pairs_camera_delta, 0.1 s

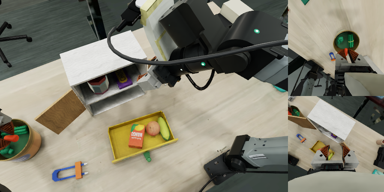R 18 -71 485, -50 3 87, 54 -77 33, 60. L -403 123 530, 1 46 89, 8 -89 46, 19. Camera 659, 0 -46 -89

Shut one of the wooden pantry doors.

R: position x=+4 y=-53 z=-8 rotation rx=+1.9 ry=-13.4 rz=-15.6 grip=-6 | L: position x=-2 y=-6 z=-7 rotation rx=+0.6 ry=-0.5 rz=+0.2 grip=-4
